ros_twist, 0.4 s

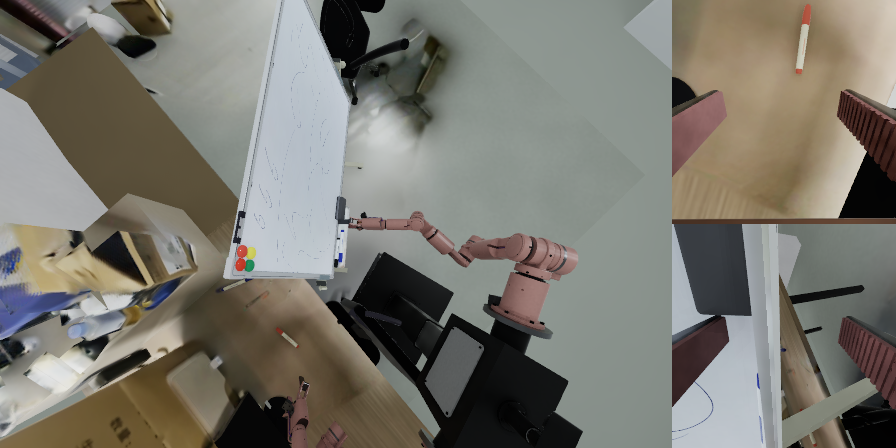R 573 -239 162, 82 43 -38, -38 -8 -92, 81. L 393 433 229, 29 -2 -96, 0 -100 2, 81. Camera 531 -131 1224, 6 -9 -99, -86 -51 -1

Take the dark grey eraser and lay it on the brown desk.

right_twist: {linear: {x: 0.016, y: -0.026, z: 0.029}, angular: {x: 0.00, y: 0.01, z: 0.00}}
right_gripper: {position: 0.081}
left_twist: {linear: {x: 0.000, y: 0.000, z: 0.000}, angular: {x: 0.00, y: 0.00, z: 0.00}}
left_gripper: {position: 0.081}
